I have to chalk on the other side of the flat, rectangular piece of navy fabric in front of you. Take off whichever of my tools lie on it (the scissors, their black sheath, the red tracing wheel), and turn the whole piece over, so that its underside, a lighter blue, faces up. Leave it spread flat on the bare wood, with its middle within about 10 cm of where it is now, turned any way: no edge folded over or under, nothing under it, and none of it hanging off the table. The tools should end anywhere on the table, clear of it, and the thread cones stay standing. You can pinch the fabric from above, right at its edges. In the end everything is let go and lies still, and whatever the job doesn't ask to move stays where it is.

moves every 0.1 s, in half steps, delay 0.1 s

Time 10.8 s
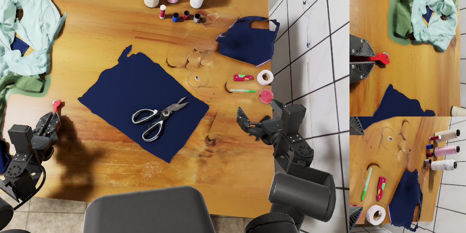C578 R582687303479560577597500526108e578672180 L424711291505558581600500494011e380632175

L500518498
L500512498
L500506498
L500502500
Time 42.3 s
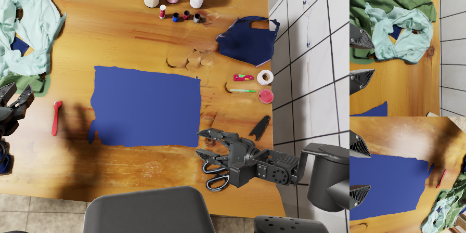C578 R537683270431566530498457590048e627579212 L411681305506559581600499493037e377625177

done
